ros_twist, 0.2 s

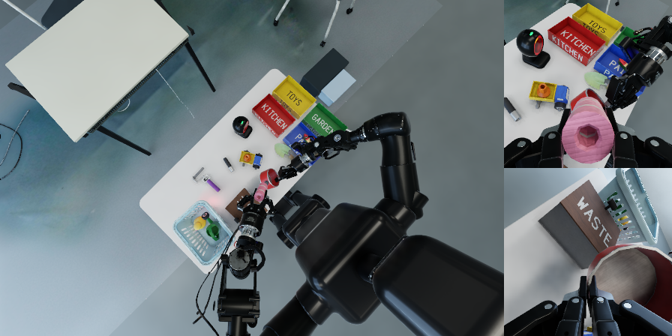R 313 -41 179, 11 84 -54, 57 39 73, 6. L 340 64 376, 33 -69 -65, -81 -56 19, 37. Camera 385 66 1047, 7 -7 -100, -71 -71 0

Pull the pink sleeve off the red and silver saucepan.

right_twist: {linear: {x: -0.029, y: -0.046, z: -0.042}, angular: {x: -0.35, y: 0.23, z: -0.14}}
right_gripper: {position: 0.000}
left_twist: {linear: {x: -0.047, y: -0.017, z: -0.148}, angular: {x: 0.30, y: 0.07, z: -0.09}}
left_gripper: {position: 0.000}
